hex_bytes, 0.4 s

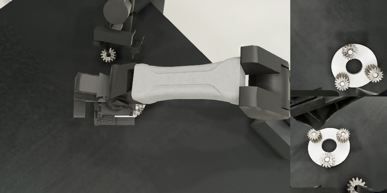R -73 773 291, -14 74 -66, -98 -1 19, 73. L -48 745 120, -21 98 -3, -2 3 100, 68. Camera 846, 0 98 20, 100 0 0

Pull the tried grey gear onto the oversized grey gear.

82575D8248597F97BB0077F17D78318027FC807141
